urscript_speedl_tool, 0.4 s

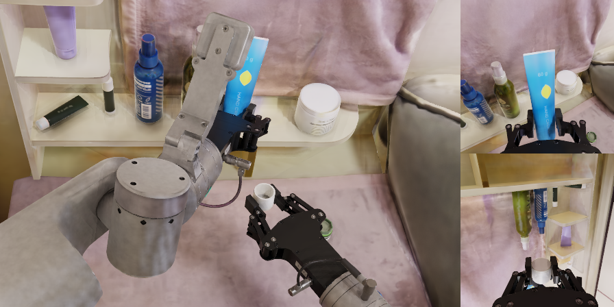R 100 633 436, -57 4 82, -82 -1 -57, 25. L 53 540 500, 32 39 86, 94 -2 -34, 29. Camera 809, 7 78 63, 100 -9 0

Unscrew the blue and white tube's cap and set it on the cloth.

speedl(in_tool([0.080, -0.013, -0.059, 0.12, 0.01, -0.01]), a=5) # right
rq_move(253) # right
speedl(in_tool([-0.071, 0.010, 0.041, 0.06, -0.48, -0.04]), a=5) # left
rq_move(255) # left
